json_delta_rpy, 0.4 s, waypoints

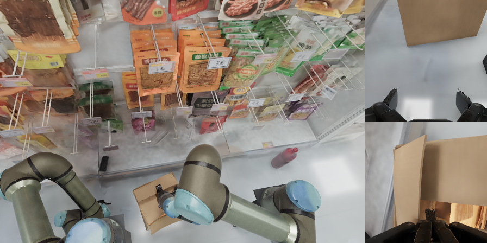R 188 125 293, 40 12 -91, -87 -26 -42, 0. L 177 432 56, 8 -66 -75, -100 -5 -7, 88. Camera -61 162 1539, 47 -17 -86, -19 -98 9

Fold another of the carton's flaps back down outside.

{"right": {"position": {"x": 18.1, "y": 5.9, "z": 23.7}, "rotation": {"roll": 0.0, "pitch": 0.0, "yaw": 0.1}}, "left": {"position": {"x": -0.3, "y": -0.4, "z": 0.2}, "rotation": {"roll": -0.3, "pitch": 0.2, "yaw": -0.2}}}
